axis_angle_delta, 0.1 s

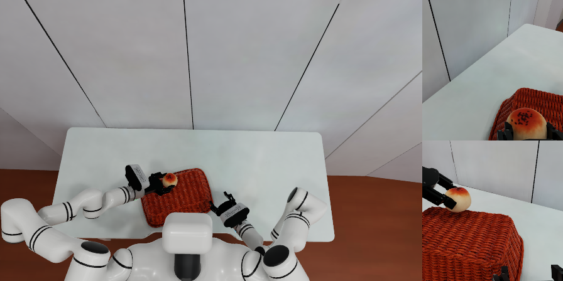R 256 -95 113, 66 44 -60, 55 -83 0, 62. L 316 112 151, 43 -62 -65, -82 -57 0, 49. Camera -12 -43 1368, 38 -1 -92, 2 -100 2

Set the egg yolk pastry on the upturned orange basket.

right rotation: 0.24 -0.95 0.21 0.1; gripper: 6.2
left position: -1.7 0.2 -0.5; rotation: -0.25 0.01 -0.97 0.4; gripper: 4.7
